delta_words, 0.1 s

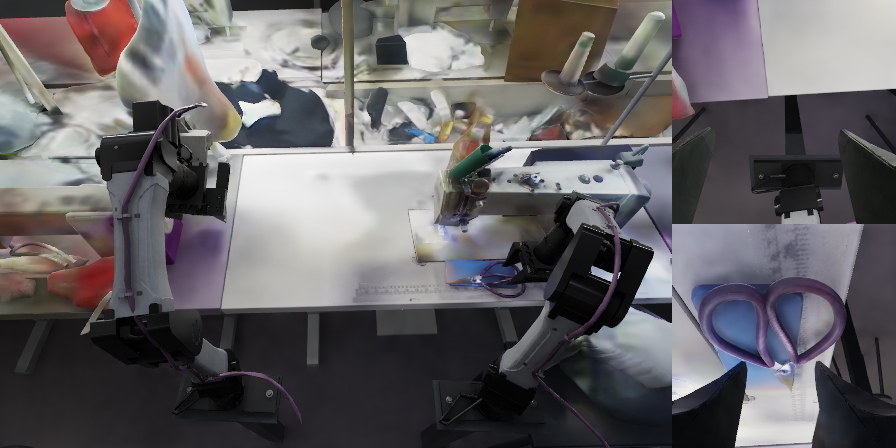R 413 837 432, -13 99 -4, -4 -5 -100, 48. L -278 593 444, 3 90 44, 100 0 -6, 87. Camera 889, -2 82 57, 100 2 0

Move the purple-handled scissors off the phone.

R left 4 down 10 away 3 tipaway 2 cw 2 tipleft 2 close 1
